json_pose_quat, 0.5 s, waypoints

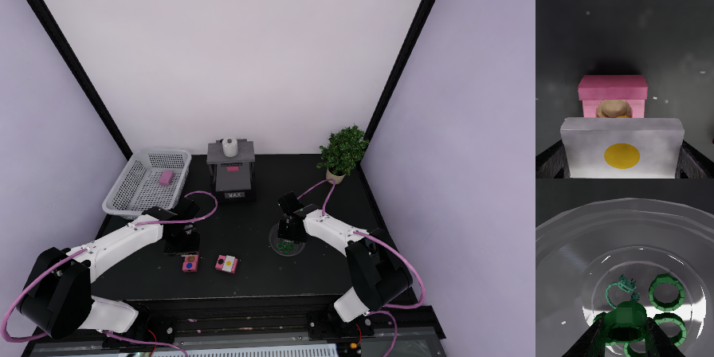R 280 -162 50, 23 14 -96, -14 -98 -17, 21. L 226 188 67, 7 -5 -100, 3 -100 5, 53. Camera -113 -54 847, 65 -4 -76, -4 -100 2
{"right": {"position": [0.280, -0.162, 0.050], "rotation": [0.078, -0.988, 0.078, -0.109], "gripper": 0.021}, "left": {"position": [0.226, 0.188, 0.067], "rotation": [0.024, 0.999, 0.015, 0.033], "gripper": 0.053}}

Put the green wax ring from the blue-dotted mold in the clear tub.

{"right": {"position": [0.276, -0.164, 0.049], "rotation": [0.071, -0.989, 0.087, -0.099], "gripper": 0.016}, "left": {"position": [0.223, 0.190, 0.066], "rotation": [0.017, 0.999, 0.014, 0.027], "gripper": 0.047}}
